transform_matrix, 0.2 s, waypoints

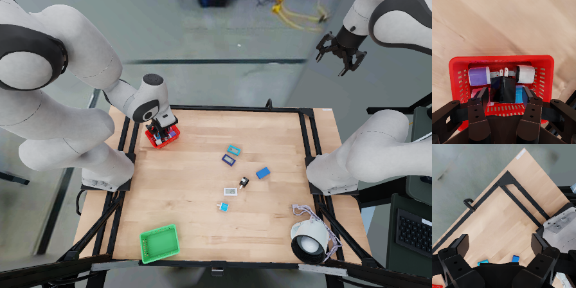R 296 -375 397, 0 0 -100, -70 -71 0, 85. L 197 283 64, -10 12 -99, -59 79 15, 48. Camera -258 30 930, 41 -1 -91, 2 -100 2
right matrix: 0.710 -0.704 0.002 0.296 -0.704 -0.710 -0.002 -0.375 0.003 0.000 -1.000 0.397; gripper: 0.085
left matrix: -0.800 -0.593 -0.096 0.197 -0.601 0.791 0.118 0.283 0.006 0.152 -0.988 0.064; gripper: 0.048

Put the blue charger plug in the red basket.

right matrix: 0.710 -0.704 0.002 0.296 -0.704 -0.710 -0.002 -0.375 0.003 0.000 -1.000 0.398
left matrix: -0.799 -0.594 -0.097 0.197 -0.602 0.789 0.120 0.282 0.005 0.155 -0.988 0.067
